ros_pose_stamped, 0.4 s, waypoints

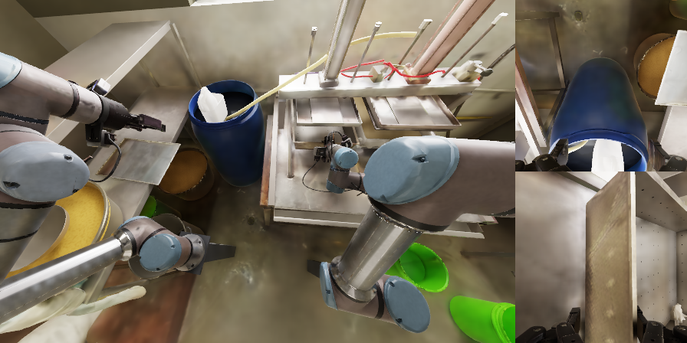R 644 -244 64, 72 4 -69, 69 3 72, 60. L 378 448 426, 49 1 -87, -2 100 0, 87. Camera 71 -4 768, 46 15 -88, 16 -98 -8
right_pose: {position: {x: 0.6442, y: -0.2441, z: 0.0637}, orientation: {x: 0.635, y: 0.665, z: 0.286, w: 0.269}}
right_gripper: {position: 0.0603}
left_pose: {position: {x: 0.3779, y: 0.4479, z: 0.4257}, orientation: {x: -0.012, y: 0.967, z: 0.001, w: 0.255}}
left_gripper: {position: 0.0873}

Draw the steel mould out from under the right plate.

right_pose: {position: {x: 0.5783, y: -0.2497, z: 0.0707}, orientation: {x: 0.661, y: 0.692, z: 0.211, w: 0.198}}
right_gripper: {position: 0.0600}
